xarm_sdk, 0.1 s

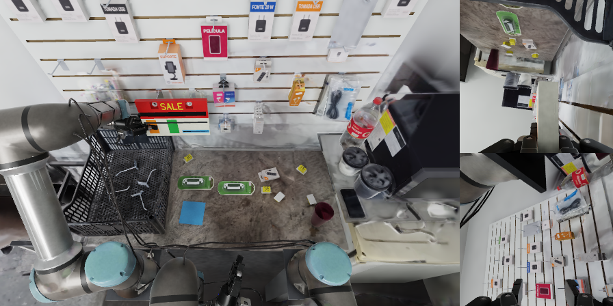R 42 -68 182, 74 -32 60, 64 3 -77, 52. L 584 301 313, -1 -99 -15, 99 0 -13, 17. Camera -128 -32 1162, 55 0 -83, 0 -100 0
right.set_servo_cartesian([41.9, -67.9, 181.5, -52.2, 12.9, -103.6])
right.set_gripper_position(506)
left.set_servo_cartesian([583.7, 301.5, 313.1, -138.4, 78.5, 131.3])
left.set_gripper_position(168)

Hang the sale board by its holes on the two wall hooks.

right.set_servo_cartesian([42.1, -67.9, 181.6, -52.2, 12.9, -103.6])
right.set_gripper_position(508)
left.set_servo_cartesian([589.4, 300.5, 311.8, -147.3, 79.7, 122.6])
left.set_gripper_position(1)
